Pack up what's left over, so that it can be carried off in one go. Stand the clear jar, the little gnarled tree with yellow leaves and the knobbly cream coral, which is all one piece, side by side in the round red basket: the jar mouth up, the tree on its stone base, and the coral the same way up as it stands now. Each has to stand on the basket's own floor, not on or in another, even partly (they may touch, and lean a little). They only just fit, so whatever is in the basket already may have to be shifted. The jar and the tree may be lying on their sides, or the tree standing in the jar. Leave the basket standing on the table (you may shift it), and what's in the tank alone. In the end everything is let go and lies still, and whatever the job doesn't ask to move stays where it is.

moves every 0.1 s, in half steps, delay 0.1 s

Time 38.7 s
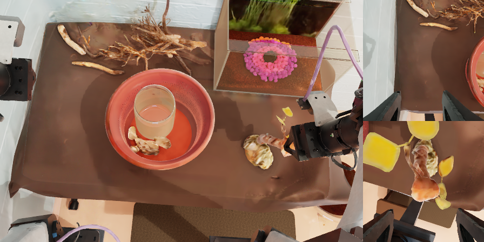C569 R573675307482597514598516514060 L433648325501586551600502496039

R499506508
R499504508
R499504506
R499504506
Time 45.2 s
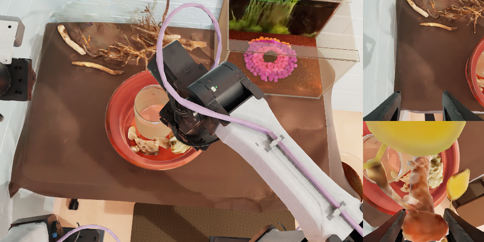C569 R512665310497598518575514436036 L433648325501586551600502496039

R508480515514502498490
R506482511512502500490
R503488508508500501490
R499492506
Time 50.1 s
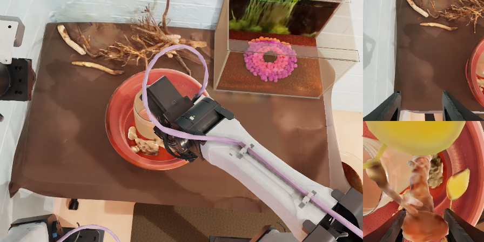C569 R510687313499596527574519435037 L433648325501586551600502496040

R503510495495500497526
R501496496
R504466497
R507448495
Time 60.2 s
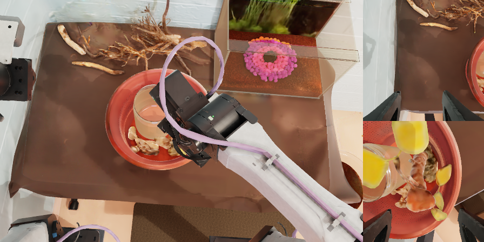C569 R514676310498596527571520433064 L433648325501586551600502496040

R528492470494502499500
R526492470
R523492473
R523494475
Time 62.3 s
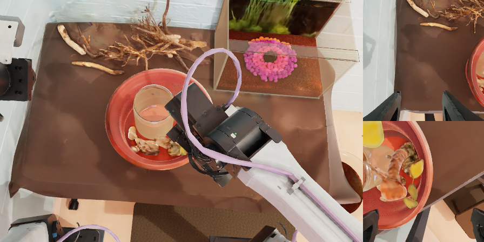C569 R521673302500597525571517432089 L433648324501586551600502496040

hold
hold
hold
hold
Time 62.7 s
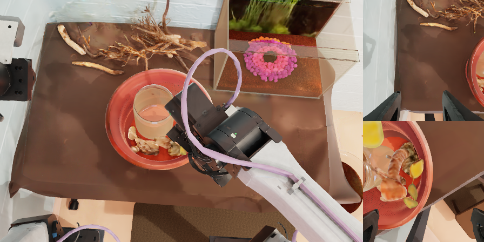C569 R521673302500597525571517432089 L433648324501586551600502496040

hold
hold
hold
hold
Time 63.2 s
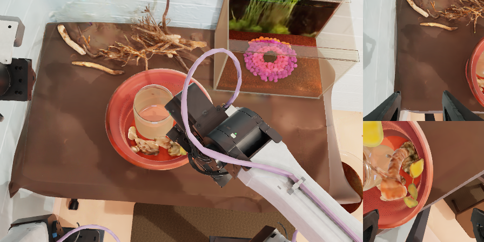C569 R521673302500597524571517432089 L433648324501586551600502496040

done
